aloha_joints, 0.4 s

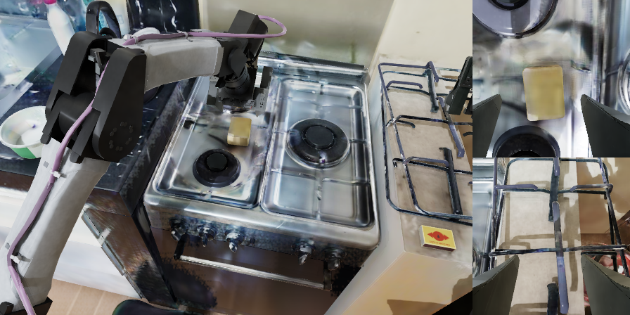R joints -17 90 46 19 -7 -2, 429 -420 120, 90 -14 -42, -16 -99 -2, 66. L joints -31 144 121 -33 -12 -17, 517 24 12, 58 -11 -81, -19 -98 0, 83. Camera -80 8 548, 64 3 -77, 3 -100 -1
[-0.549, 2.509, 2.108, -0.569, -0.206, -0.295, 0.96, -0.295, 1.562, 0.801, 0.328, -0.126, -0.041, 0.76]

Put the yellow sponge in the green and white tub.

[-0.543, 2.558, 2.017, -0.466, -0.207, -0.301, 0.96, -0.372, 1.760, 0.670, 0.673, -0.299, -0.114, 0.75]
